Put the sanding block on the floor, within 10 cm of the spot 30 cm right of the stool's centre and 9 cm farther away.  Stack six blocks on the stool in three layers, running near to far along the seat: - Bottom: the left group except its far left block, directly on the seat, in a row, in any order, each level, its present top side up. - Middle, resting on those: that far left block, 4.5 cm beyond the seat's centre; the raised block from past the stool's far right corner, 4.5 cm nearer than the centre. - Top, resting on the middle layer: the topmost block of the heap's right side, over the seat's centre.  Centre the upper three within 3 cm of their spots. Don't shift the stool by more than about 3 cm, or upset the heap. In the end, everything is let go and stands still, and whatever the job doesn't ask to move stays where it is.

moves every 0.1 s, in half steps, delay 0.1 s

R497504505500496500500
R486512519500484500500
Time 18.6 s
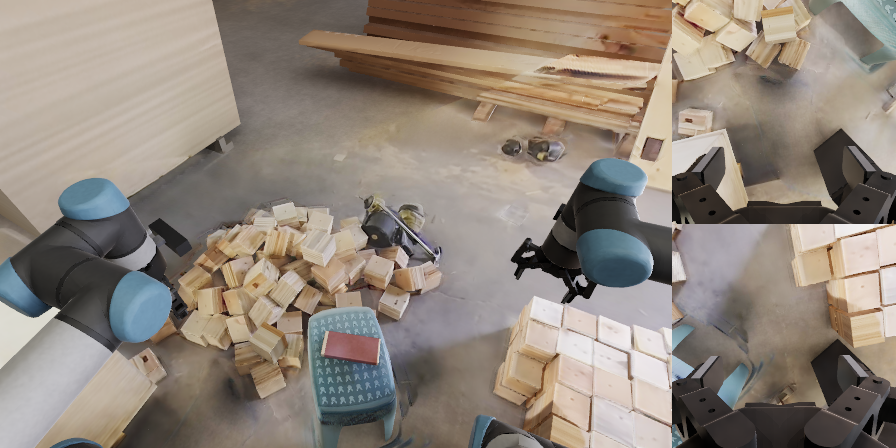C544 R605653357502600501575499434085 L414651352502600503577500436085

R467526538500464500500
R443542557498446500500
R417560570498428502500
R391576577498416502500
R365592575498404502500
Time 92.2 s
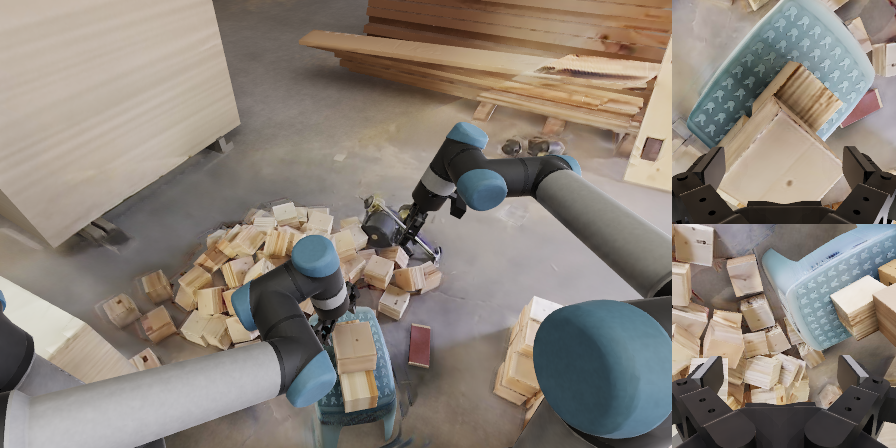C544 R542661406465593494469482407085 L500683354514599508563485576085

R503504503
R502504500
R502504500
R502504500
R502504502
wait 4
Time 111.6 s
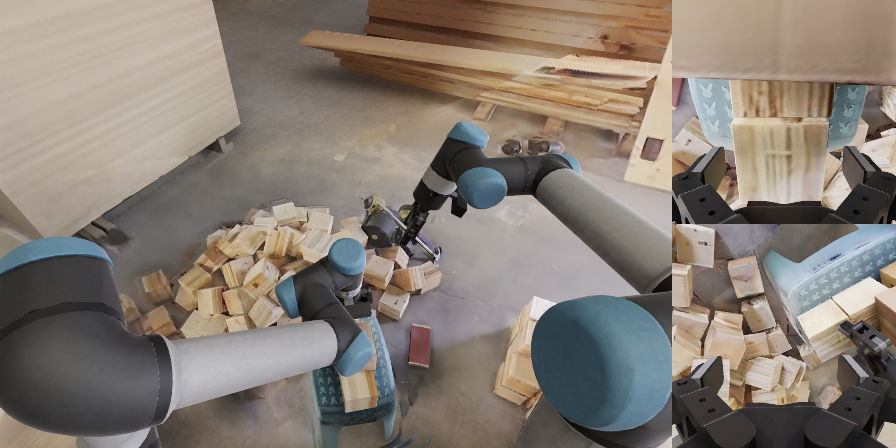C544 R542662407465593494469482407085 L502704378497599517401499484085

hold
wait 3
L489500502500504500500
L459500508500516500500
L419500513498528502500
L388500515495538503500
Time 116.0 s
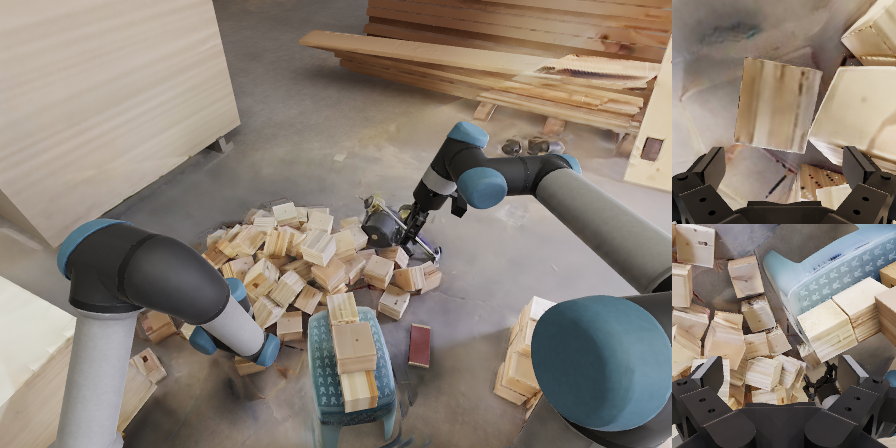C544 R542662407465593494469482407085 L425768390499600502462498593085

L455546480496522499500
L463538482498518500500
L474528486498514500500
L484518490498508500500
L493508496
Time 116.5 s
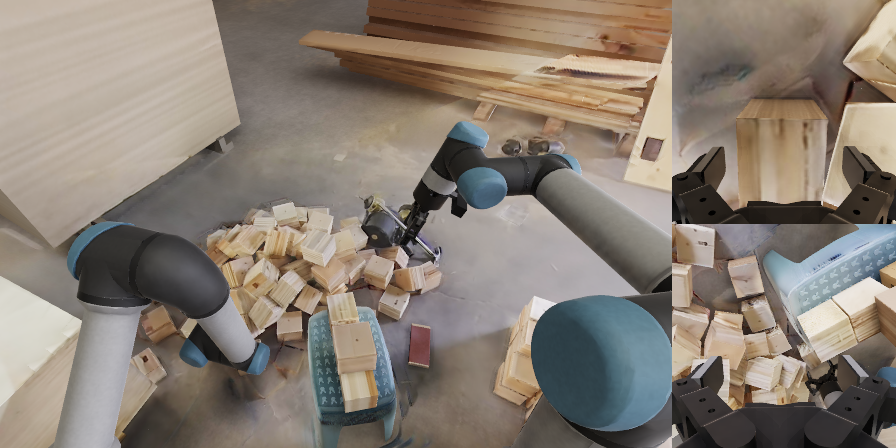C544 R542662407465593494469482407085 L416777386500600500477500597085

L498504500
hold
hold
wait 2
L512500503505500503461
L524498503509500506461
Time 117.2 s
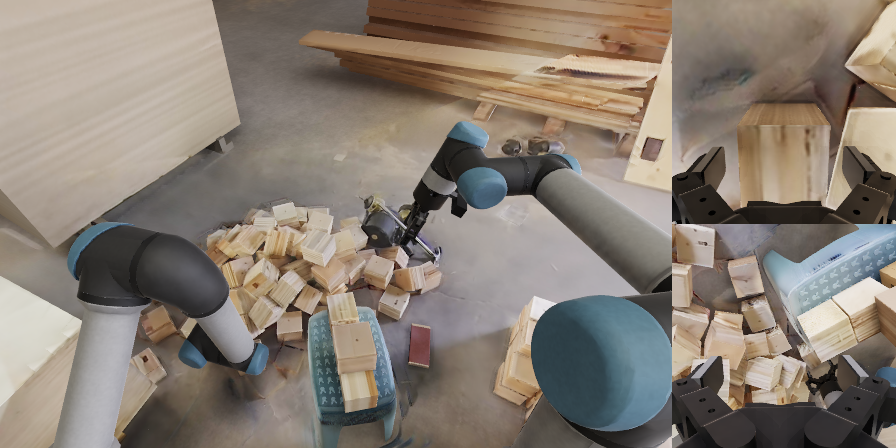C544 R542662407465593494469482407085 L415778386500600500478500597085

L528498502509500508462
L529500500509498508476
L529500500509498508490
L527500500509498506500
L528498502509500508500
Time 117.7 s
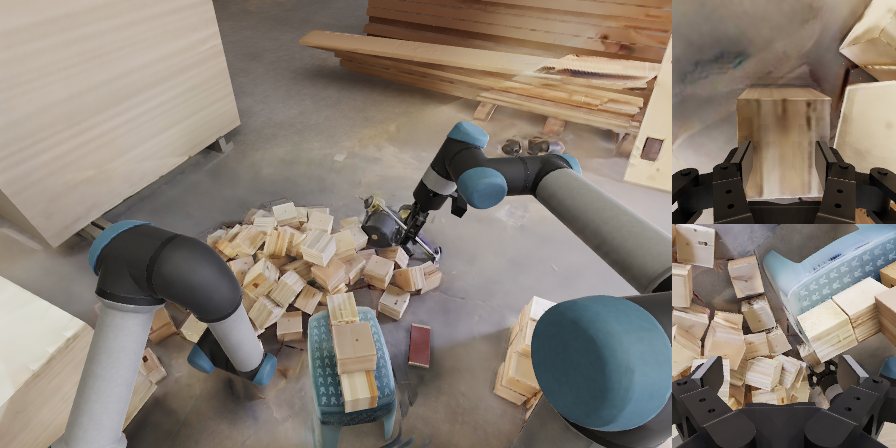C544 R542662407465593494469482407085 L421778387495600507477492597046

L529500500509500508500
L529500500509500508500
L527500500509498508500
L529498500510498508500
L527498500509500508500
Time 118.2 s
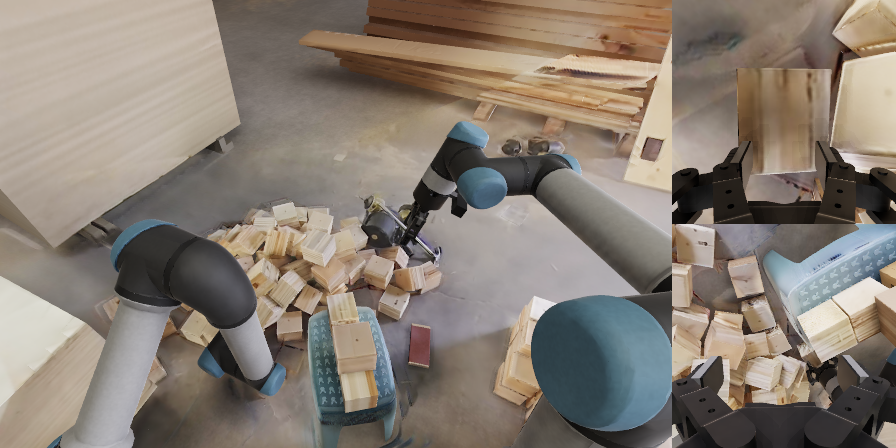C544 R542662407465593494469482407085 L427777387490599513477485596046

L527500498509500506500
L529500500509500508500
L529500500509498508500
L529498500509500508500
L531498500509498508500
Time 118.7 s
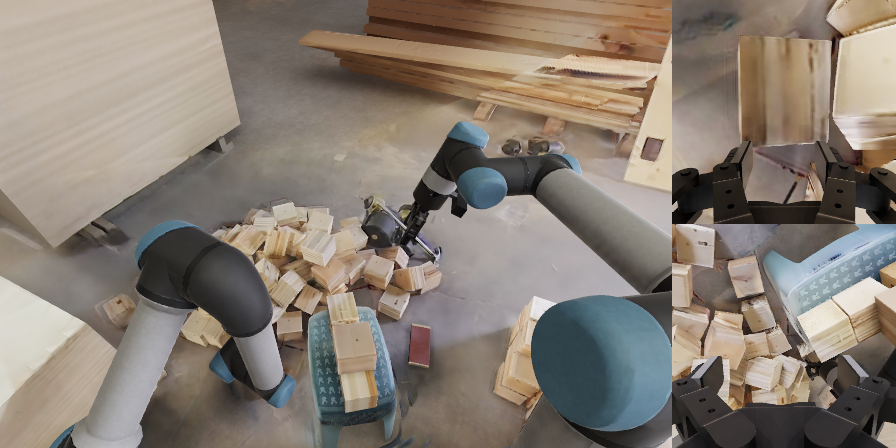C544 R542662407465593494469482407085 L434777388483596521477476594046

L529498500509500508500
L516510503505500505500
L503522505
L499530506
L499528506
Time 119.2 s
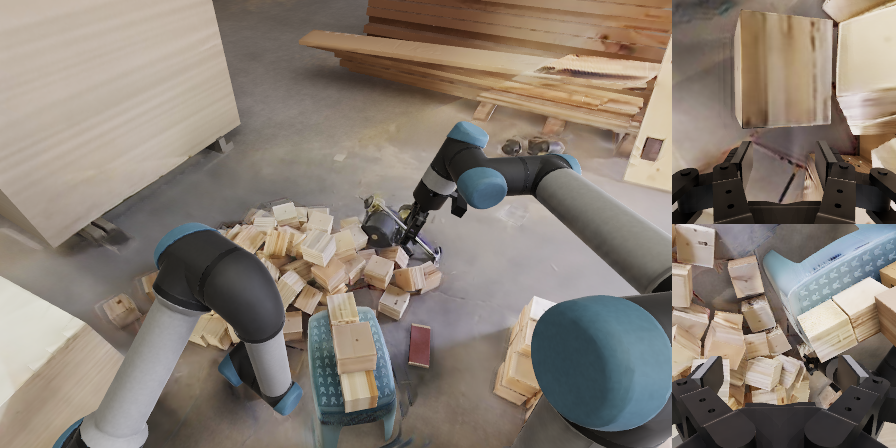C544 R542662407465593494469482407085 L437779389480595525478471593046

L500528508
L498528508
L498528510
L498528508
L493518505
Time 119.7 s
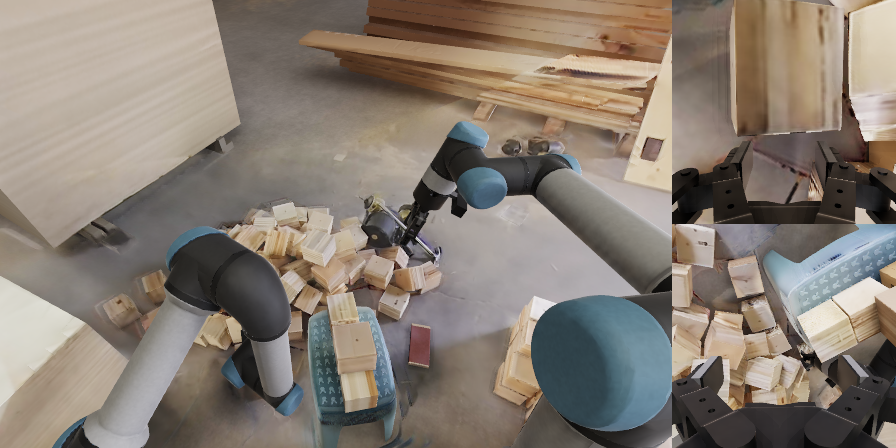C544 R542662407465593494469482407085 L437785390480595525478471593046

L488508499
L481500492
L479500485
L476500478
L476500476
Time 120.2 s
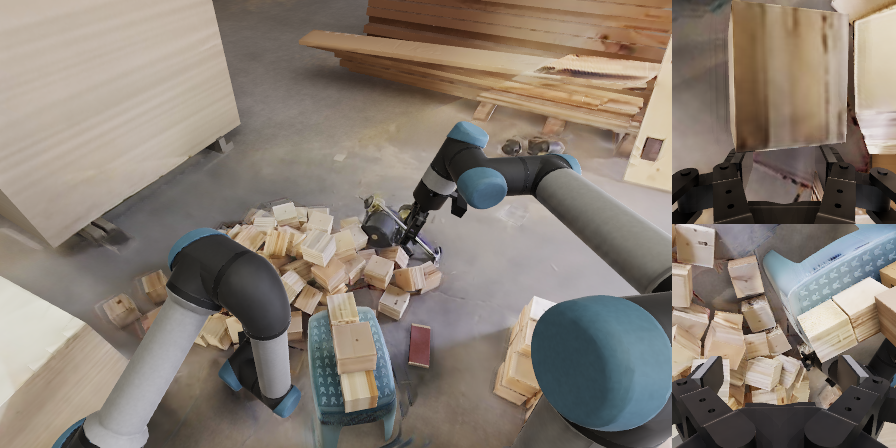C544 R542662407465593494469482407085 L434787390480595525478471593046

L474502476
L474502476
L474502476
L474502476
L473502476
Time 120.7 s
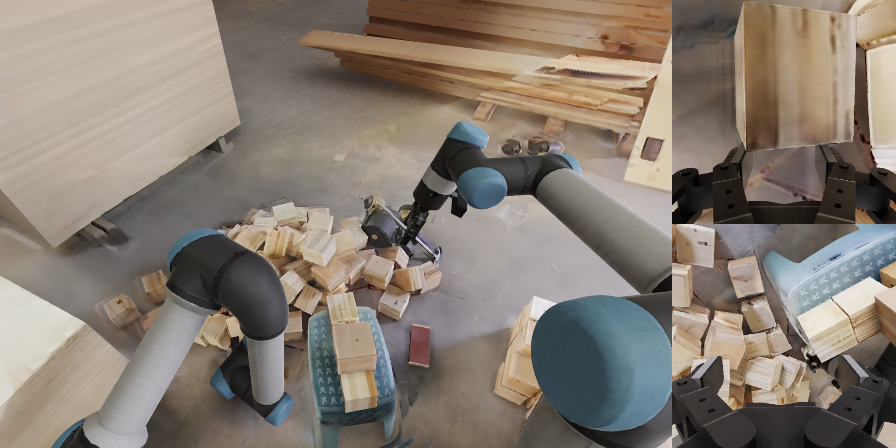C544 R542662407465593494469482407085 L429787385480595525478471593047

L473502476
L474500476
L474500476
L484490480
L495480485
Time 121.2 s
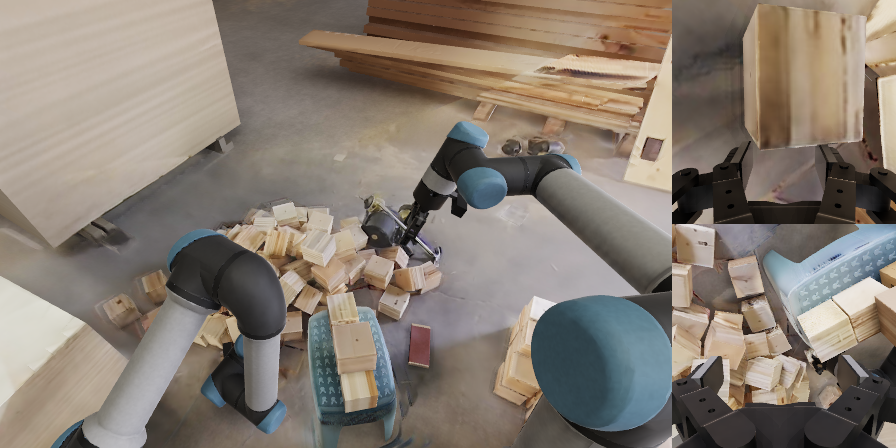C544 R542662407465593494469482407085 L424787380480595525478471593047

L502480490
L504476493
L506472493
L507472495
L507474495
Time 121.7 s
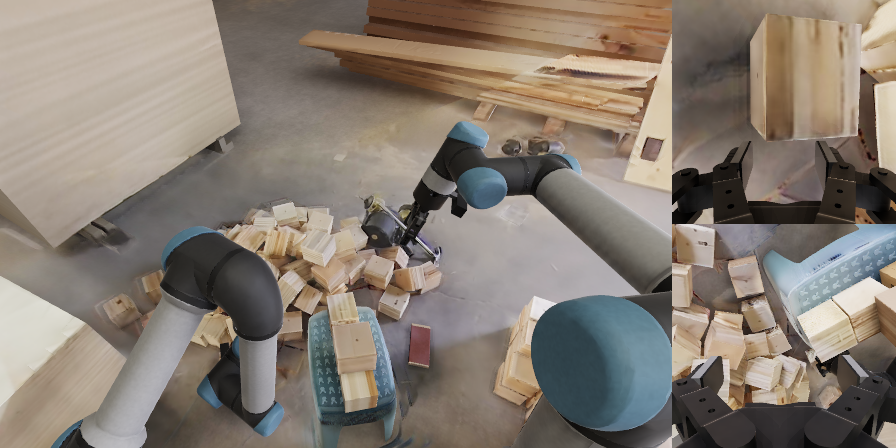C544 R542662407465593494469482407085 L424782378480595524478471593047

L507472495
L507474495
L494484501497500495539
L480494506491500492539
L472494508486500489539
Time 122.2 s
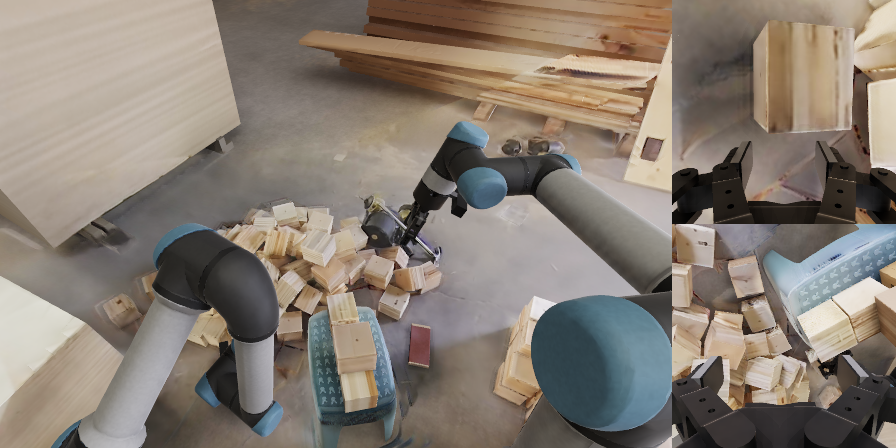C544 R542662407465593494469482407085 L424779377481595523478473594053

L473494511488500489527
L484494509493500492516
L486496509495502493505
L488496508493502492500
L481494510491502492500
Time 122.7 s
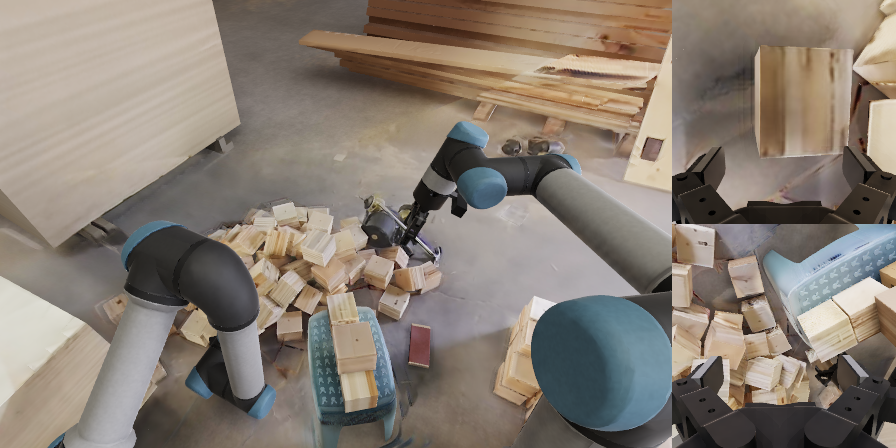C544 R542662407465593494469482407085 L419779378487598515477482596085

L484494509491500492500
L484494509493500492500
L486496509493500492500
L490494508
L492494509497500497500
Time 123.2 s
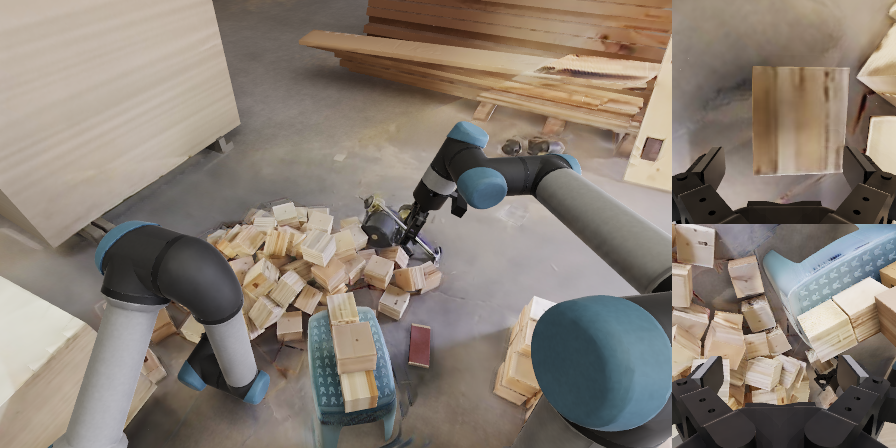C544 R542662407465593494469482407085 L415779378492599509477489597085

L492494509497500497500
L490494508497500495500
L492494509497500495500
L494494507
L494494507497500497500
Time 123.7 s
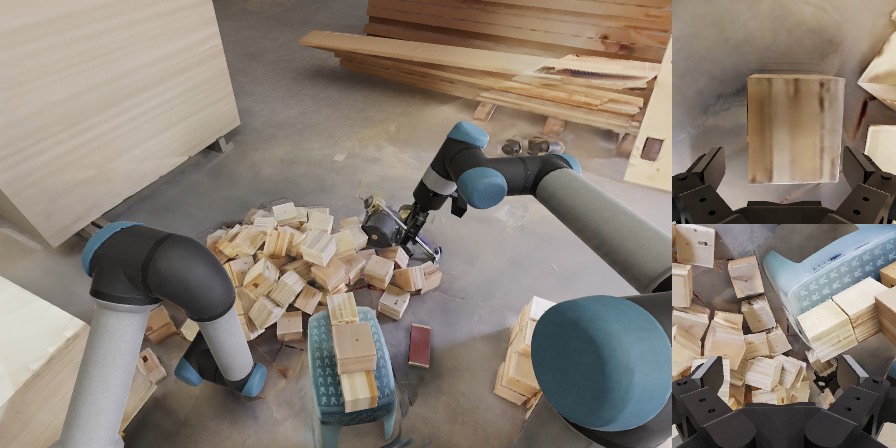C544 R542662407465593494469482407085 L413779379495600506476493597085

L494494507
L494494507499500496500
L496494507499500496500
L497494505
L496494507
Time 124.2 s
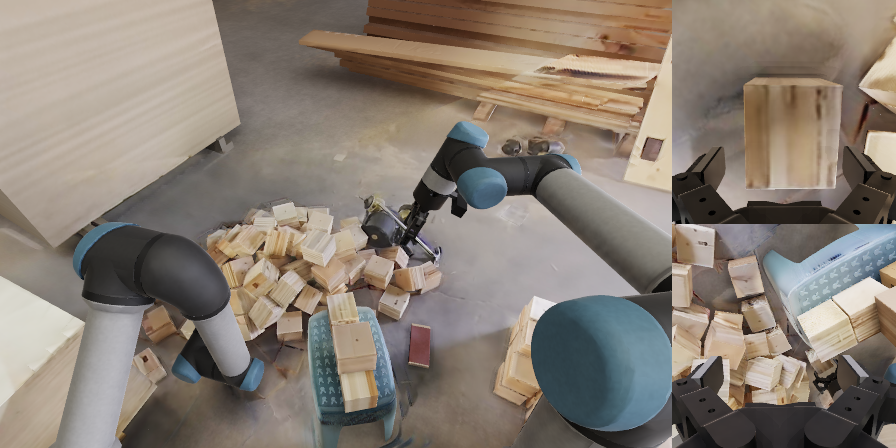C544 R542662407465593494469482407085 L411779380497600503476497597085

L496494507498502498500
L494494507
L497494505
L497494505500500498500
L496494507
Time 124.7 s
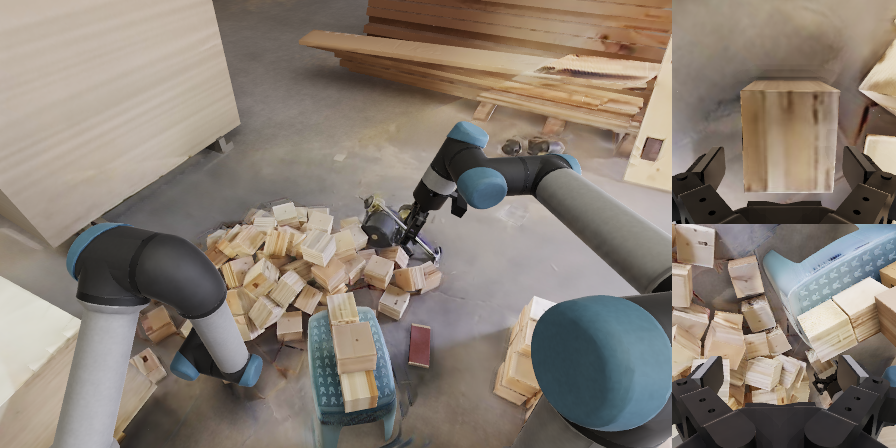C544 R542662407465593494469482407085 L410779380498600501477499597085

L494494507498500498500
L496494507
L499494506
L501494506
L501494504
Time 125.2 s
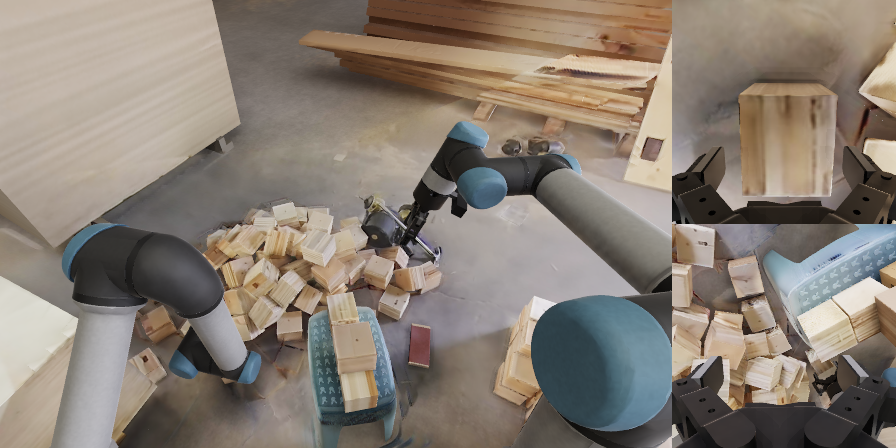C544 R542662407465593494469482407085 L409779380499600500477500597085

L501494504
L499496504
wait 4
L502510500
L502520500498502500500
L502530500
L500532500
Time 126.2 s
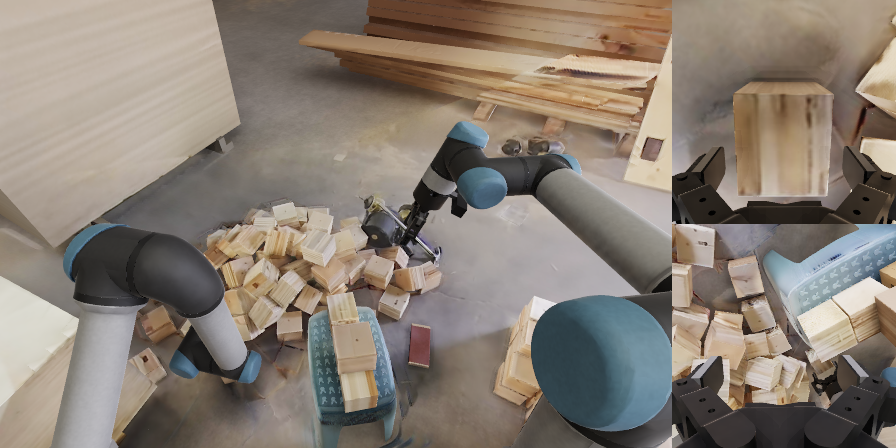C544 R542662407465593494469482407085 L409780381500600500478500597085

L500534498
L498534498
L499524496
L499524496
L501522496
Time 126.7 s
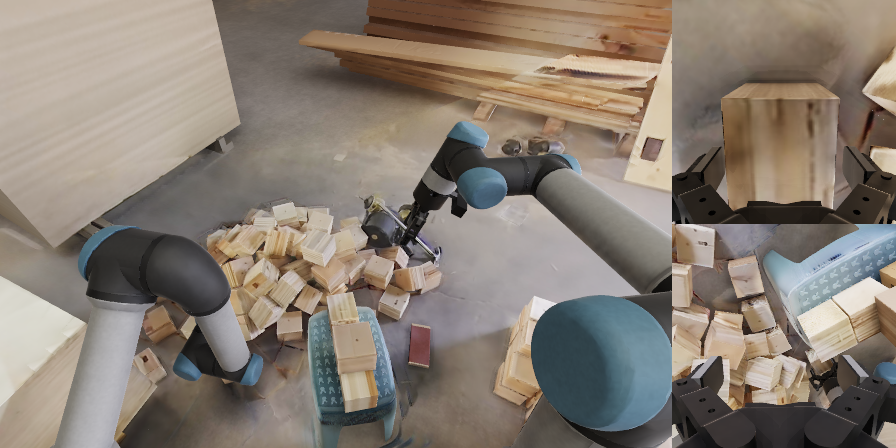C544 R542662407465593494469482407085 L409785382500600500478500598085

L499526496
L499522496
L499520496
L501516496
L501512496
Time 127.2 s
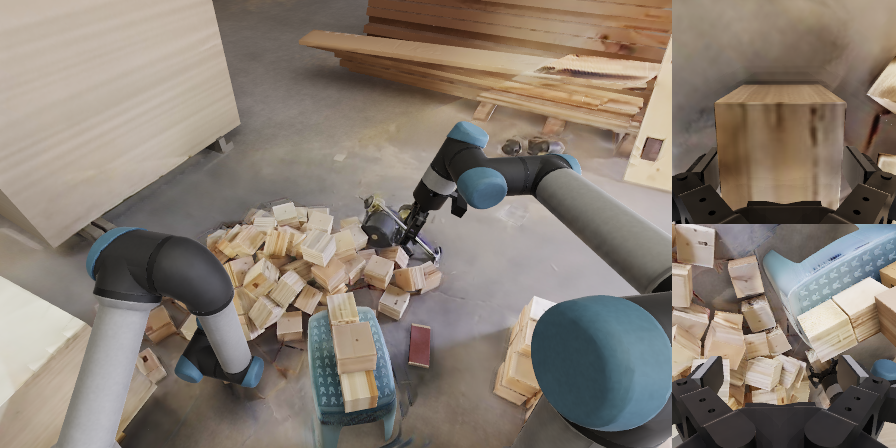C544 R542662407465593494469482407085 L409789381500600500478500598085

L501508496500500500460
L499506496500500500460
L499502496500500500460
L499502494498500500460
L499488494498500500460
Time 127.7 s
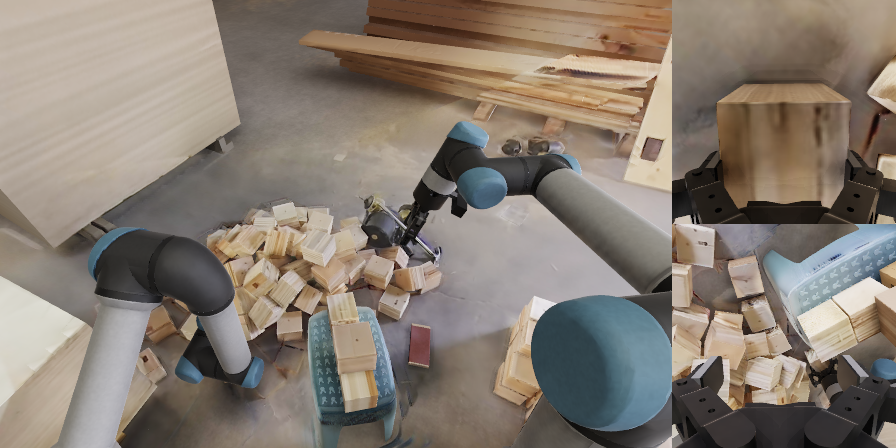C544 R542662407465593494469482407085 L410789382500600501478499598071

L499478496498500500460
L498468498
L500468500
L500478500
L500488500
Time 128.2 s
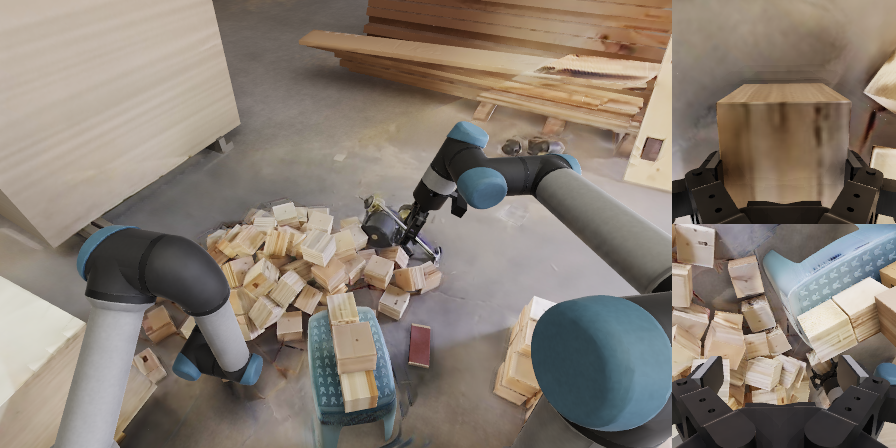C544 R542662407465593494469482407085 L410784381500600499478501598071

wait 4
L498494502502498500490
L493478503502490500490
L485454505500478500490
L476426507500464500490
L468406505500454500490
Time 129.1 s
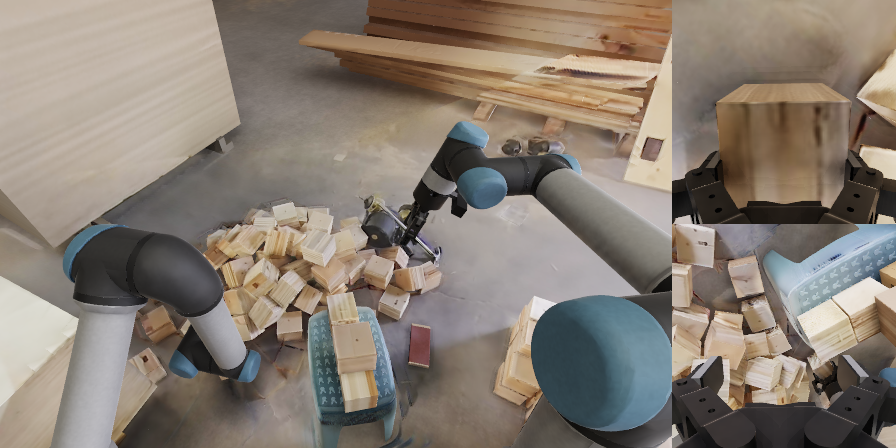C544 R542662407465593494469482407085 L408778381500600500470500595071

L462388498500444500490
L453376490500438500490
L447366478500432500490
L444364465500428502490
L443364453500426502490
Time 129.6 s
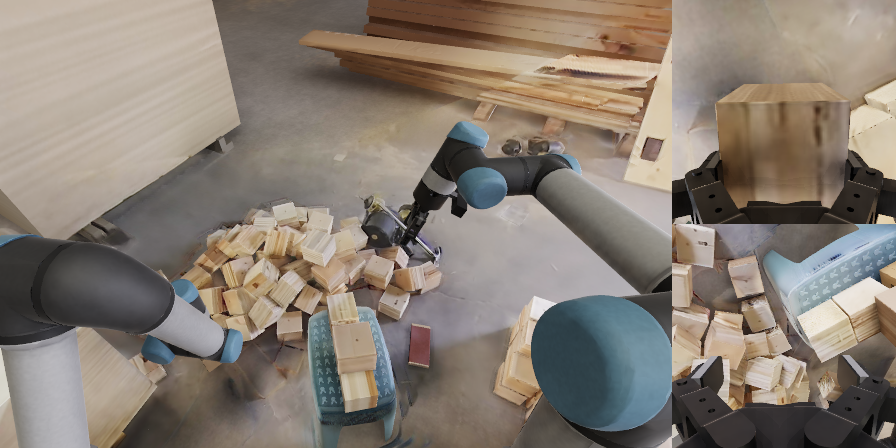C544 R542662407465593494469482407085 L399752379500600500431500572072

L441370440500424500490
L443376432500426500490
L447388425500428500490
L454402420500434500490
L458416419500438500490
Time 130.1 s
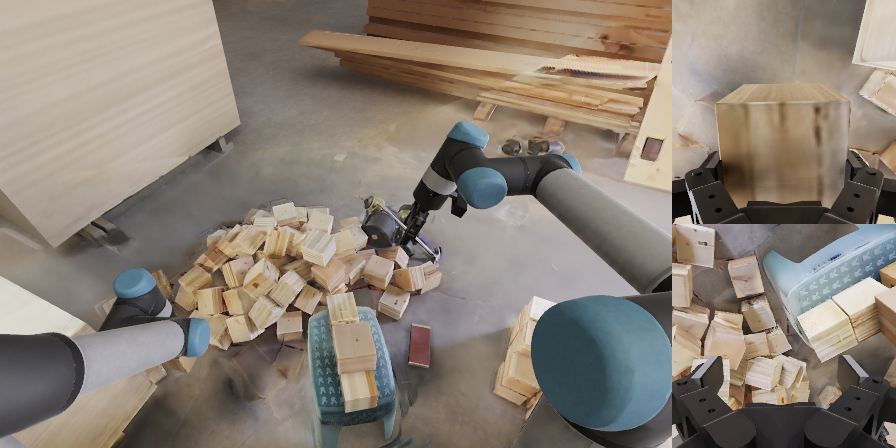C544 R542662407465593494469482407085 L387724365500600500403500523072

L467432427500446500490
L475448437500456500490
L482464451500466500490
L488478469500480502490
L493492486500490502490
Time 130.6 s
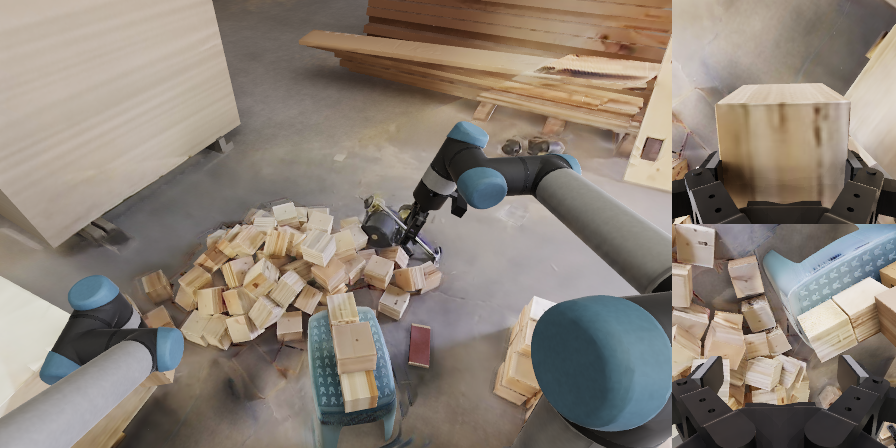C544 R542662407465593494469482407085 L380711351500600500401500487072

L497500495
hold
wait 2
L507498508
L530490533
L567478570
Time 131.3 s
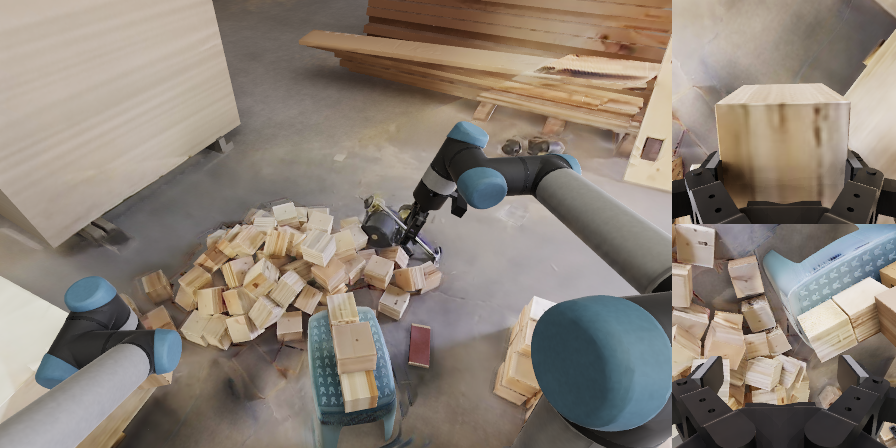C544 R542662407465593494469482407085 L381710351500600500401500485072

L611468602
L654458621
L698454625
L737450617
L768450595
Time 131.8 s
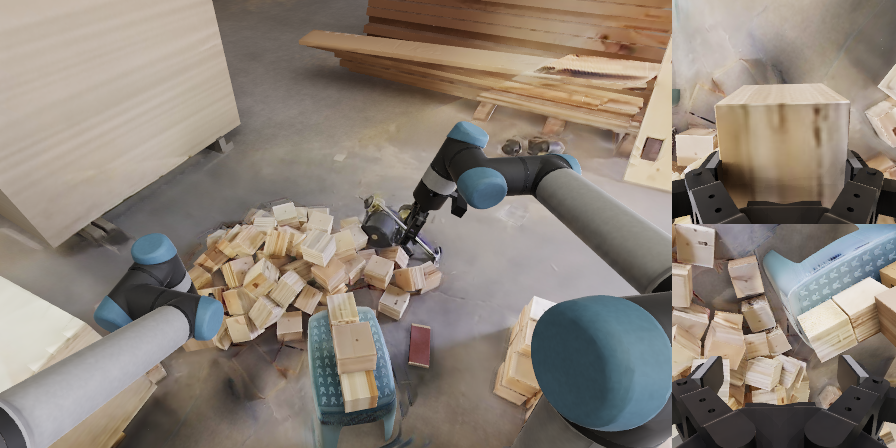C544 R542662407465593494469482407085 L411702374500600500401500484072

L788450566
L794454531
L785460498
L760466472
L724472458
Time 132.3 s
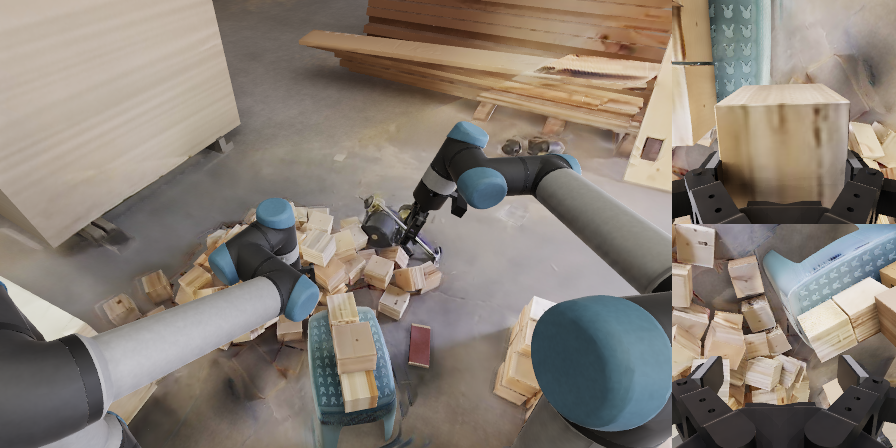C544 R542662407465593494469482407085 L474691383500600500401500484072

L671480455
L607488468
L549496484
L515500497
L504500501
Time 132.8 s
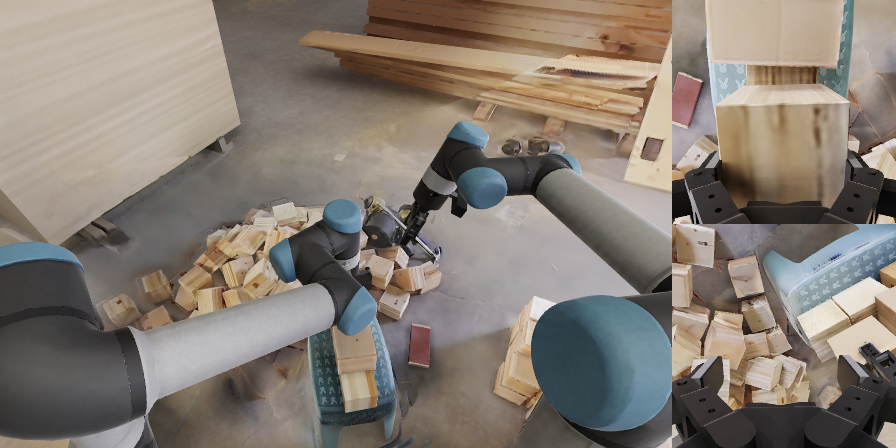C544 R542662407465593494469482407085 L502688376500600500401500484072

L504500501
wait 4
L501506494
L503514488
L501520484
L501520484
L501522488
